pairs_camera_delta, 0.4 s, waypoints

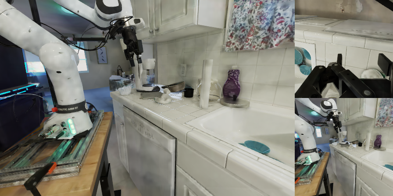R -57 -177 672, 23 97 10, -59 6 81, 66. Camera 289, -5 -96 -28

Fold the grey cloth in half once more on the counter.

position x=+0 y=+17 z=+129 rotation rx=-0.8 ry=-17.6 rz=-3.5 grip=-7
